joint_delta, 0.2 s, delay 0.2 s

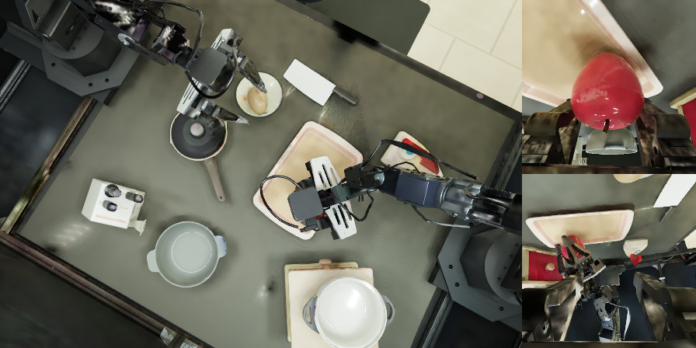R joints 2 -17 54 -8 -2 17, -22 -80 162, -5 83 -56, -99 4 15, 54. L joints -2 10 42 65 31 -104, 87 89 28, 43 -38 -82, 66 75 0, 43. Camera 152 34 773, -12 -7 -99, -48 88 0

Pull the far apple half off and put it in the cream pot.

R463491538475441764500 L500487494474508532457
